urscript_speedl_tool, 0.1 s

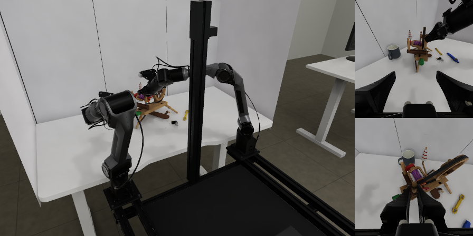R -156 511 1126, -45 65 61, 81 0 59, 12. L -265 539 989, 28 40 87, 95 1 -31, 100. Camera 705, 0 50 87, 100 0 0

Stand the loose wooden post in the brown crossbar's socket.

speedl(in_tool([-0.006, 0.002, 0.005, 0.00, 0.00, 0.00]), a=5) # right
rq_move(254) # right
speedl(in_tool([0.000, 0.000, 0.000, 0.00, 0.00, 0.00]), a=5) # left
rq_move(0) # left
